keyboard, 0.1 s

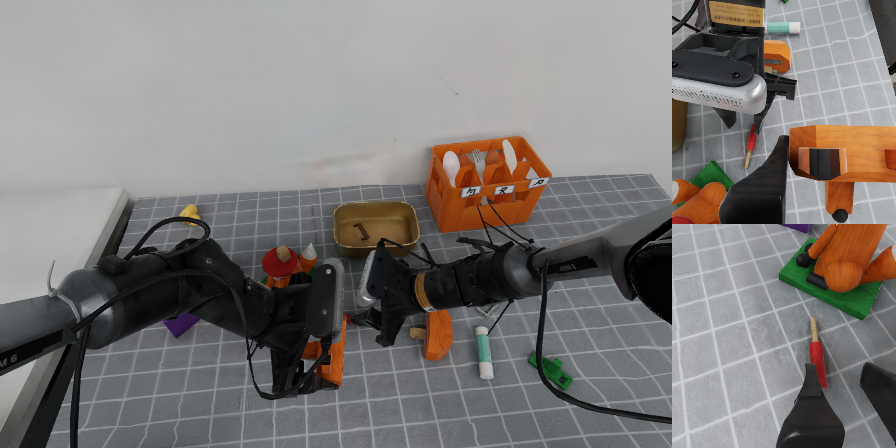R 22 574 310, -68 71 19, 26 0 96, 37. L -24 471 199, 55 83 2, -9 9 -99, 82. Camera 616, -3 75 66, 100 3 0

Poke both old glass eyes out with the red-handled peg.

R> f1 L> x41
